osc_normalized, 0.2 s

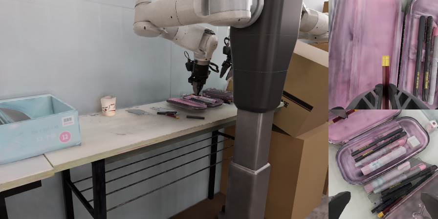R 281 -283 142, 28 37 -89, 80 -60 0, 82. L 313 -92 75, 24 -20 -95, 0 -98 20, 6. Camera -405 869 315, 68 -69 -26, -71 -70 1

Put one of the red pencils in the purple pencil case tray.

[0.000, 0.000, 0.000, 0.000, 0.000, 0.000, -1.00, 0.015, -0.118, -0.004, -0.023, -0.006, -0.064, 0.99]
